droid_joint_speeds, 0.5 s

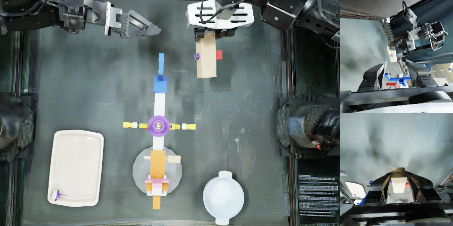R joints -39 9 6 6 69 45, 237 -126 138, -1 14 -99, 10 -99 -14, 40. L joints 44 9 28 72 -46 -121, 225 13 191, -1 -96 -27, -34 -25 91, 56. Camera -3 -2 699, 7 -5 -100, 0 -100 5

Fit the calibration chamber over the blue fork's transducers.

[0.03, 0.14, -0.45, -0.03, 0.07, 0.26, 1.00, 0.00, 0.00, 0.00, 0.00, 0.00, 0.00, 0.18]
